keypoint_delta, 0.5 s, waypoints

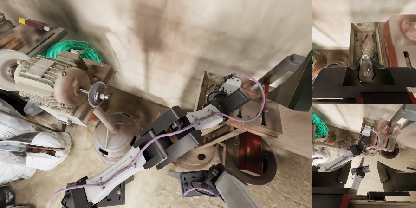R 287 197 127, 8 71 70, 99 1 -12, 87. L 325 534 338, 30 42 86, 94 1 -34, 24. Camera 1552, 3 88 47, 100 -4 0

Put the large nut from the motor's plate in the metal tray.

R500500500500500500500500500 L507550515485502505519502493
